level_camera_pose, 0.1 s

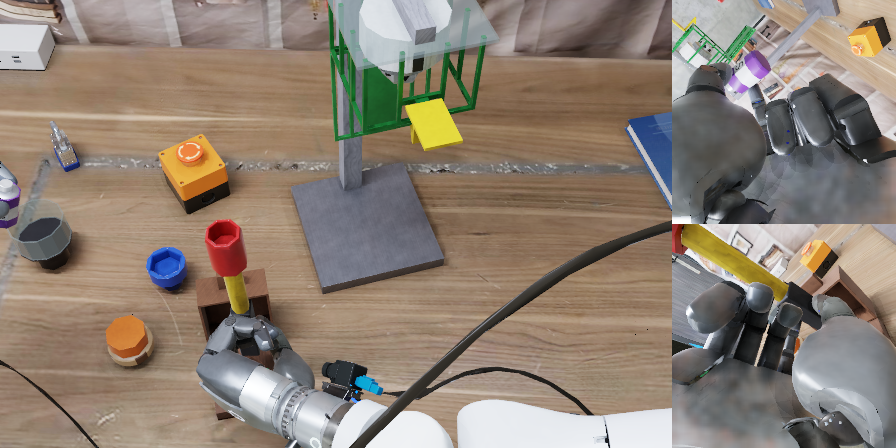R -114 763 443, -10 18 98, 99 7 8, 17, tips -44 -147 236, -46 -177 238, -11 -127 172, 11 -127 167, 23 -134 139. L -310 542 449, 94 35 4, -10 13 99, 21, tips -70 149 219, -70 181 220, -32 148 127, -13 150 125, 2 166 111. Camera 892, -2 80 61, 100 2 0
R472691361490518598599507508017t500500500i500500500m500500500r500500500l500500500 L423635362594535504490513599021t500500500i500500500m500500500r500500500l500500500

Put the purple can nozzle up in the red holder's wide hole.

R472691361490518598599507509000i500501500 L433636361596529503494511599003
